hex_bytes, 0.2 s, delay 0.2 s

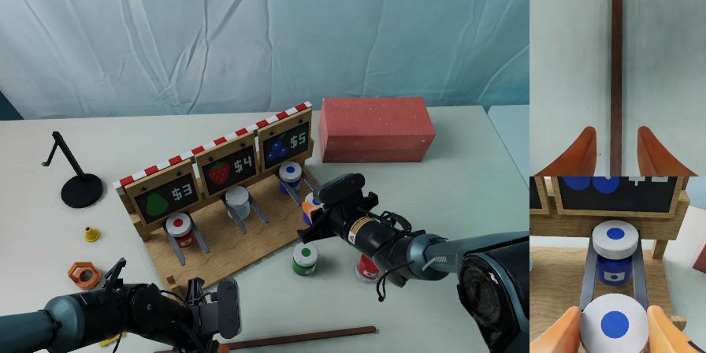R 102 643 415, -43 49 75, 87 0 50, 46. L -72 685 172, 43 90 5, 11 0 -99, 29. Camera 746, 0 80 60, 100 0 0

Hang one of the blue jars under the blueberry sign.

81C7FD833800800800FFF800800800800800800B3F
